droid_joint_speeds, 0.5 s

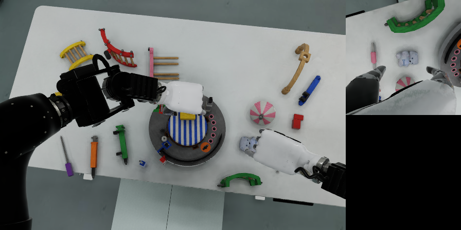R joints 102 -73 -38 117 -132 -9 16, 303 -221 81, 7 0 -100, 27 96 2, 68, tips -26 121 206, -29 200 210, -39 127 163, -60 130 156, -82 134 150. L joints -92 9 33 -59 91 15 -29, 408 -10 52, -16 -2 -99, 10 -99 0, 61, tips 27 104 189, 28 197 197, 37 127 148, 58 132 142, 80 136 135. Camera 184 -1 773, 29 4 -96, 9 -100 -1

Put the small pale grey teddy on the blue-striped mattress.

[0.00, 0.00, 0.00, 0.00, 0.00, 0.00, 0.00, 0.22, 0.000, 0.000, 0.000, 0.000, 0.000, 0.000, 0.000, 0.000, 0.000, 0.000, 0.000, 0.000, 0.000, 0.000, 0.000, -0.19, 0.55, 0.05, -0.70, 0.04, 0.09, 0.35, 0.28, 0.000, 0.000, 0.000, 0.000, 0.000, 0.000, 0.000, 0.000, 0.000, 0.000, 0.000, 0.000, 0.000, 0.000, 0.000]
